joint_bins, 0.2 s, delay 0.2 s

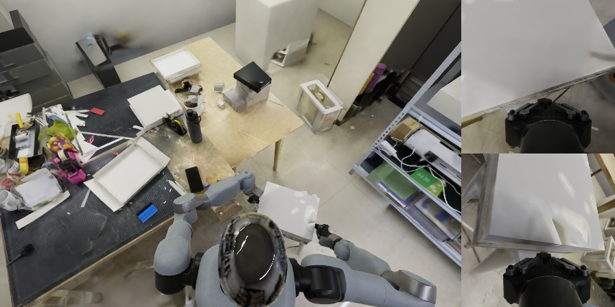R joints -76 17 -18 89 -1 2 8, 361 -424 -118, 66 20 -72, 75 -24 62, 0. L joints 21 -80 44 -58 21 8 62, 465 -97 -116, -3 -33 -94, -81 56 -16, 0. Camera -92 35 1283, 55 4 -84, 6 -100 0

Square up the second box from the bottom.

132 137 127 118 123 131 126 0 128 120 132 142 125 132 122 0
